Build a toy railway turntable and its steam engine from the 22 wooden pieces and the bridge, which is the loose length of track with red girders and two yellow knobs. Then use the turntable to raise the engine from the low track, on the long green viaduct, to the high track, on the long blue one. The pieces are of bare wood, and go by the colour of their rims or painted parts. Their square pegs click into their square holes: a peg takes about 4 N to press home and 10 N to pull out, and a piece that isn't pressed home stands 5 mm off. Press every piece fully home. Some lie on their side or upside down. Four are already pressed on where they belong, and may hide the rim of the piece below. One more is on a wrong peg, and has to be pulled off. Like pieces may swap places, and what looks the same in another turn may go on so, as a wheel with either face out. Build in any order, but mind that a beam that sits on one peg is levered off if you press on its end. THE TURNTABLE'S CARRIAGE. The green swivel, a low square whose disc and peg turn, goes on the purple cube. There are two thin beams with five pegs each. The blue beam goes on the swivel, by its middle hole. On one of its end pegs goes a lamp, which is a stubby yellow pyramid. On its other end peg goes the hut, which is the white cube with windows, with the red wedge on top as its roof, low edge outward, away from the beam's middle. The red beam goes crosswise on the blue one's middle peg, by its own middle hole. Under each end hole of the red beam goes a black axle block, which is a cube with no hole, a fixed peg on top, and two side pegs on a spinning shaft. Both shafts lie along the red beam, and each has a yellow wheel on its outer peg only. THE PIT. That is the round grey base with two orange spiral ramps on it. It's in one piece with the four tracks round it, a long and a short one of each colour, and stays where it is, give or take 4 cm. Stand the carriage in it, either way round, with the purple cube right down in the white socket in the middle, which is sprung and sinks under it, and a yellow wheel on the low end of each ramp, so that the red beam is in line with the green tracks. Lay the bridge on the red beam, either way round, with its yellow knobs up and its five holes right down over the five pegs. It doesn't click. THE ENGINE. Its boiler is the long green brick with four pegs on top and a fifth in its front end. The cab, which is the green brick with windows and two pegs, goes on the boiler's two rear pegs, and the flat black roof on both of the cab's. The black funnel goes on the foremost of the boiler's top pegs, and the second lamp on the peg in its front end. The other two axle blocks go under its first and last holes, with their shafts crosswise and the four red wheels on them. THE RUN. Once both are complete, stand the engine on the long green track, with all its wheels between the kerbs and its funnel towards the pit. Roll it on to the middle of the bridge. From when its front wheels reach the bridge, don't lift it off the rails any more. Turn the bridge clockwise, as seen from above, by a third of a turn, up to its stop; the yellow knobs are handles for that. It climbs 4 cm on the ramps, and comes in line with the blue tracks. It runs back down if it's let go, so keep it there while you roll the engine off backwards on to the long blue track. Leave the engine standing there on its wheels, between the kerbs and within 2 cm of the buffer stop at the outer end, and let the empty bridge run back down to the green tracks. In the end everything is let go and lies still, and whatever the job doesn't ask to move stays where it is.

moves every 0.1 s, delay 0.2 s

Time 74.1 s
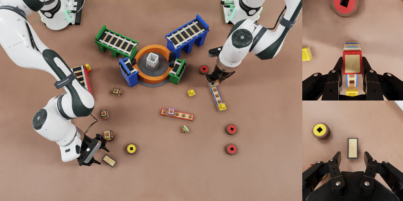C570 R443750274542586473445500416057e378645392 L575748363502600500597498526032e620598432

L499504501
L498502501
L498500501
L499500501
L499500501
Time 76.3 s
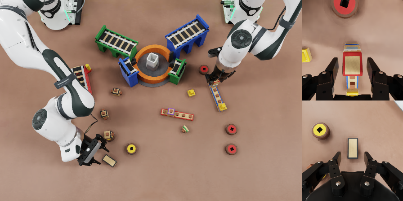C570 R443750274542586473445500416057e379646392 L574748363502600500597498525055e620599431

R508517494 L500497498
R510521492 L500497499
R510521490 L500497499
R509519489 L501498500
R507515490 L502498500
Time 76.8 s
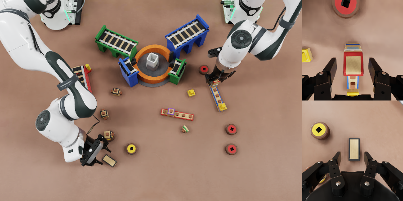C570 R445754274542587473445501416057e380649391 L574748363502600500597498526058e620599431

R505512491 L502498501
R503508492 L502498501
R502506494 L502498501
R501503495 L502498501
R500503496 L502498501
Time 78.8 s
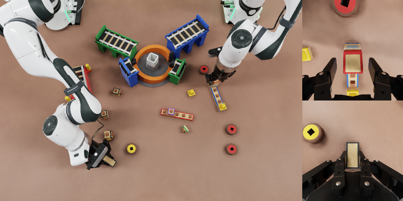C570 R448759270542586473445500416031e382657390 L574748363502600500597498525058e620598432

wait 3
R499490501 L499490500
R499480501 L499479500
R493459504500501500490 L500463499500498500500
R488438507500502500490 L502450498499497500500
R466424520501504500490 L493443487499488501500
R445417534502506500490 L483441476499479503500
R421426549503507500490 L465452462501470505500
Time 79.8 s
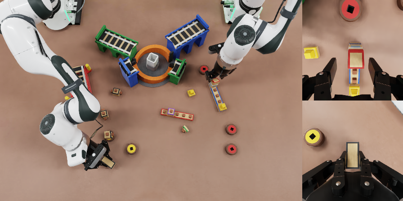C570 R447751268541586470444498417031e381651391 L572739364499600502596500528058e618596438

R407436561503508499490 L451465452503464507500
R404457568503508498490 L439484444506461509500
R405474571501508498490 L430500440508461511500
R426499562500506499490 L427517437510461511500
R446518551499505499490 L428529434511461510500
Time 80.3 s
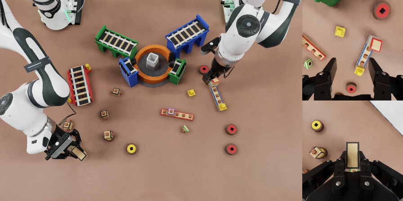C570 R418729278537587468435499424031e368625402 L559721353493600498579506561058e616595442

R474526535499503499490 L433542434512462509500
R493527521498502498490 L436549436512463508500
R503519511498500498490 L449554446511468505500
R506512504497500497490 L459555454509473503500
R505505500497500497490 L473550466506480502500
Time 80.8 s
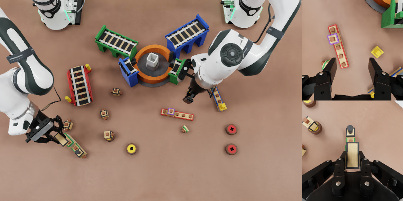C570 R399737292534588467430500428031e360616409 L533726336478598504542506590058e614607419

R503499499497500497490 L484544473503485500500
R503496499497499497490 L493535479501490499500
R503494499497499497490 L498528483500493498500
R503493499497499497490 L501521484499495498500
R503494499497500497490 L502517485499496498500
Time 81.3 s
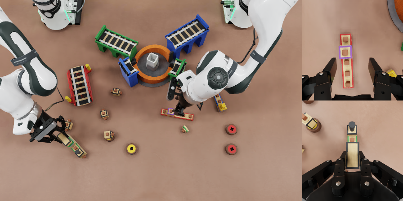C570 R400740293534588467430500428031e359618407 L523739330473596507524499597058e608619407

R502495500 L503515485499496498500
R500497502 L503515485499496498500
R500499503 L503515485499497498500
R499500503 L503515486499497498500
R500500502 L502514487499497498500
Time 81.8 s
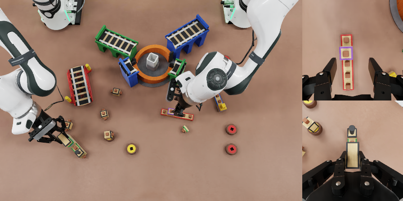C570 R401739292537586465431500428031e359617408 L523740329473596507523499597058e608621406

L500511491
L499507495
R500498501 L499501498
R500498501 L500497500
R500498501 L501495501
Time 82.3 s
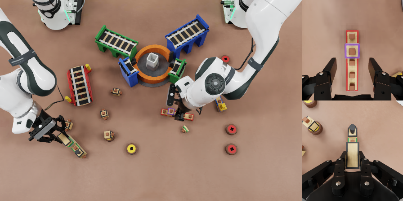C570 R401739292537586465431500428031e358617408 L523745326475597506520499598058e608624403

R500498501 L502496502
R500498501 L503497503
L503497503
L504497503
L504497503
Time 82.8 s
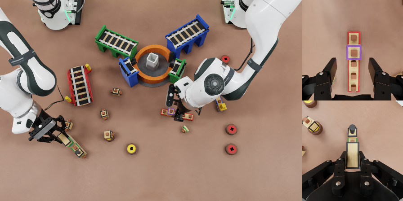C570 R401739292537586465431500428031e358617408 L523745325474596505520500598058e607624403

L504498503
L504498504
L504499504
L503500504
L502500503
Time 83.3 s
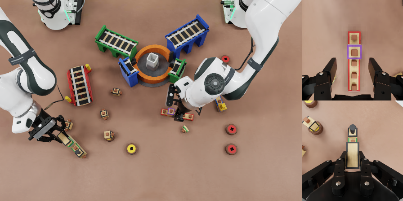C570 R401739293536586465431500428031e358617408 L523744325474597505520500598058e607624403

L501501502
hold
hold
hold
hold
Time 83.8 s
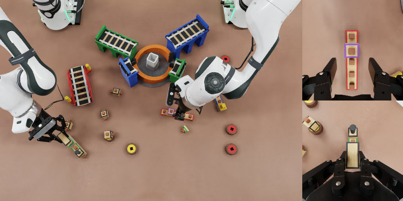C570 R401739293536586465431500428031e358617408 L524744326475597505520500598058e607623404

hold
R499503499
R499507499501500499490
R499507499
R499506499
R500506499
R500506499
R500506499
R500505499
R500505498
R500504498
R499503497
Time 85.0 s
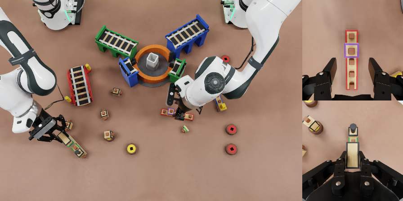C570 R401739293537586465430501428031e358617408 L524744326475597505520500598058e607623404

R499501496
R500499496
R501498496
R502498497
R502499499
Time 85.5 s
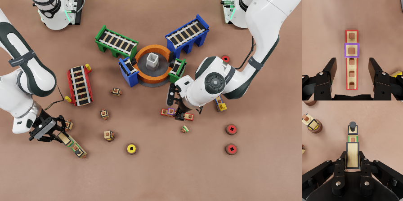C570 R400740293537586466430501428031e358618407 L524744326475597505520500598058e607623404

hold
hold
hold
hold
hold
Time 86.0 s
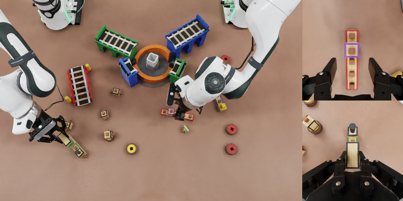C570 R401740293537586466431501428031e358618407 L524744326475597505520500598058e607623404

R500501500
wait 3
R500501500
hold
hold
R499501500
hold
R499501500
R499501499
R499501500
R500501500
R500501500
hold
R500501500
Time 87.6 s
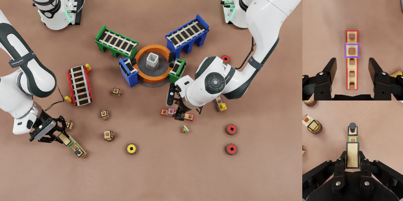C570 R401741293537586465431501428031e358618407 L524744326475597505520500598058e607623404

hold
R500501500
hold
R500502500
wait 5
R500503500
R500506500498500499490
R500506500
R500505501
R499504502
R499504503
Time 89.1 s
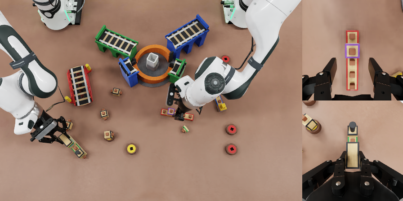C570 R401742292538585464431500428031e357619406 L523744326475597505520500598058e607623404

R499505503
R499505503
R499505503
R499505503
R499506503
R499507503
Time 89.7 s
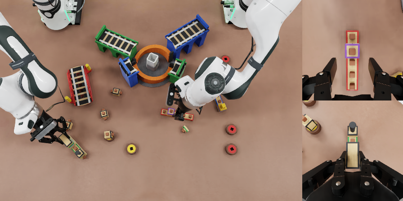C570 R401742292538585464431500428031e356620406 L523744326475597505520500598058e607623404

R499508503
R499509503
R499509503
R499508503
R499508503
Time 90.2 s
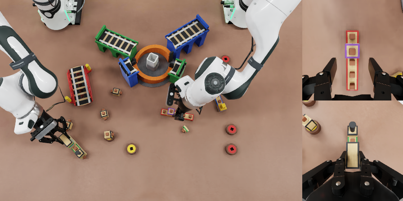C570 R401743292538585463431500428031e356620406 L523744326475597505520500598058e607623404

R499508503
R499505503502500500490
R499502503
R499502503
R499502503
R499502503
R499502503
R499502503
R499502503
R499502503
R499502503
R499502503
R499502503
R499502503
R499502503
R499502503
R499502503504500501490
R499501503505500501490
R499501503505500501490
R499501503504500502490
R499501503502500502490
R499501503
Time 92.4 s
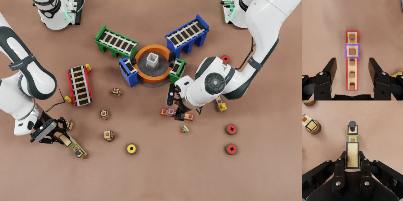C570 R401743292539586465431502428031e357620405 L523744326475597505520500598058e607623404

R499500502
R499500502
R499500502
R499501502
R499502502
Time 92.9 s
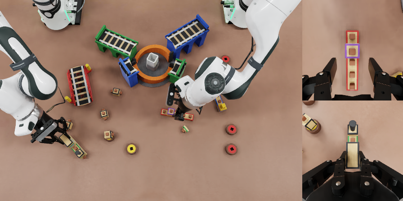C570 R401744292538586466431502428031e358620405 L523744326475597505520500598058e607623404

R498504502
R498506502
R498508502
R498509502
R498509502
R498509502
R498509502
R499504502
R499500502
R499500502
R499500502
R498500502
R499500502
R499500502
R499500502
R499500502
R499500502
R499500502
R499500502
R499500502
R499500502
R499500502
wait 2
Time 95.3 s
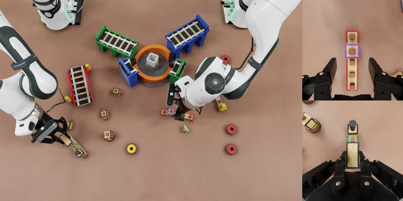C570 R401744292537587467431502428031e358620405 L523744326475597505520500598058e607623404

hold
hold
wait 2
R500500499499500500527
R500500499498500500527
R500499499498500500527
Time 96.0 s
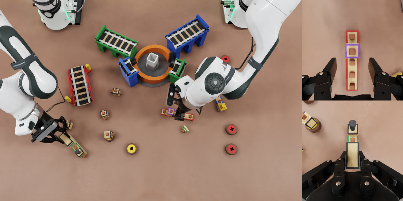C570 R401744293537587467431502428031e358620406 L523744326475597505520500598058e607623404

R501497497498500500517
R504491491496499500505 L499506501
R506490490496499499500 L497513501
R505491491497499499500 L495519501
R503494493 L493525501
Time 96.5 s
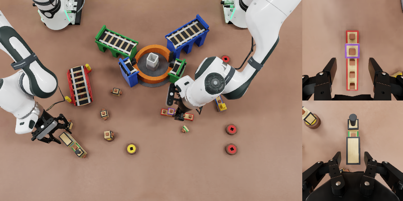C570 R400745294536587467431501428058e357620406 L523744326475597506520500598058e607624403

R500496495 L492527500
R500499497 L491526498
L492522495
L493518494
R501502501 L494514492
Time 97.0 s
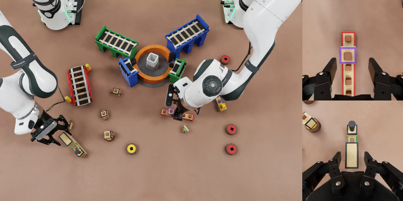C570 R400743293537586465431500428058e357620406 L522750329474596508520498598058e607626402

R501502501 L495511491
R501502501 L495509491
L495508491497500499500
L495508491497500499500
L495507491
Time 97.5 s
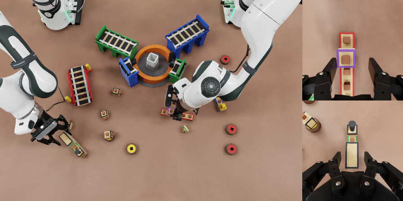C570 R401743293537586465431500428058e357620406 L522753329474596508520497598058e606628401

L495507491
L496507492
L498506494498500499460
L499504496499500499460
L501501498500499500460
